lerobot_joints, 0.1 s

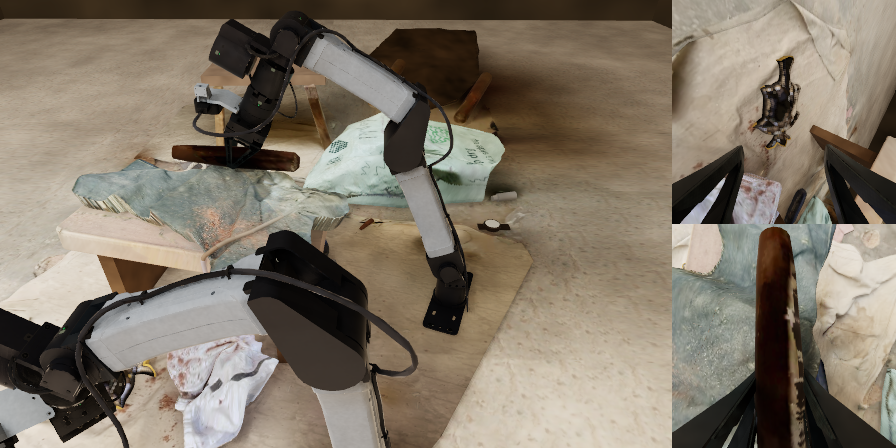R joints 17 113 144 -92 1 -3, 404 -113 321, 46 14 -88, 33 -94 3, 36. L joints 18 99 76 -34 27 -55, 435 296 149, 60 -28 -74, 67 -32 67, 71. Camera -65 539 704, 32 -76 -56, -92 -38 -1
{"right_j1.pos": 17.2, "right_j2.pos": 113.3, "right_j3.pos": 143.9, "right_j4.pos": -91.7, "right_j5.pos": 0.5, "right_j6.pos": -3.0, "right_grip.pos": 37, "left_j1.pos": 18.3, "left_j2.pos": 98.8, "left_j3.pos": 76.3, "left_j4.pos": -34.3, "left_j5.pos": 27.3, "left_j6.pos": -55.1, "left_grip.pos": 72}

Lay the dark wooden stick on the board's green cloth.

{"right_j1.pos": 17.3, "right_j2.pos": 110.9, "right_j3.pos": 138.5, "right_j4.pos": -88.3, "right_j5.pos": 0.3, "right_j6.pos": -3.2, "right_grip.pos": 9, "left_j1.pos": 18.3, "left_j2.pos": 98.8, "left_j3.pos": 76.3, "left_j4.pos": -34.3, "left_j5.pos": 27.3, "left_j6.pos": -55.1, "left_grip.pos": 73}
